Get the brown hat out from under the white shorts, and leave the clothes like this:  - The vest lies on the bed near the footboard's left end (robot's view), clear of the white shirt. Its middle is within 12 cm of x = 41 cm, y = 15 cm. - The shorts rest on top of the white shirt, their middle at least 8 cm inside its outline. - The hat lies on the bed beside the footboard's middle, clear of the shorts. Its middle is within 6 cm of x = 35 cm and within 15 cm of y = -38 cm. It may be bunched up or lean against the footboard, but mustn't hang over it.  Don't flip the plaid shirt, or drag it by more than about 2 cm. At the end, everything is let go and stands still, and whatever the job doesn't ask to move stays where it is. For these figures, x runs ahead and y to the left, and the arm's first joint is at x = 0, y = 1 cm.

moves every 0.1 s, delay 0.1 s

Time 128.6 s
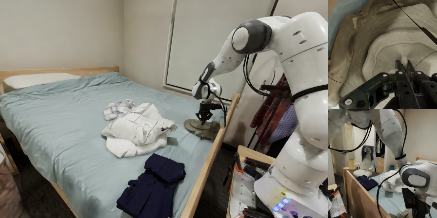C524 R593619464512599491401512490009e588476381

R506507495501497502491
R505508497501497502491
R505509498501497502491
R504511498501498502491
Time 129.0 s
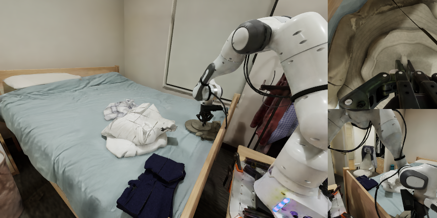C524 R594621463513599491401512489009e588476382

R504512498501498502491
R503512498501498502491
R503509499501498502538
R502506500501498502538
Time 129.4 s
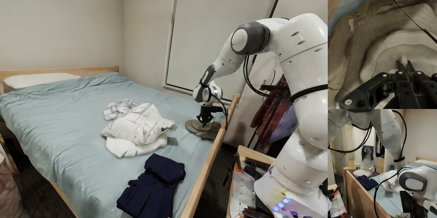C524 R595623462513599491401512489010e588477382

R502504500501498502537
R501504500501498502527
R501504500501498502518
R501504500501498502509
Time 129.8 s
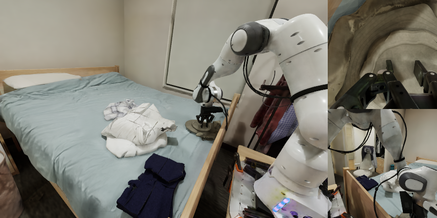C524 R595624462513599491401512489042e588478383

R501503500
hold
hold
hold
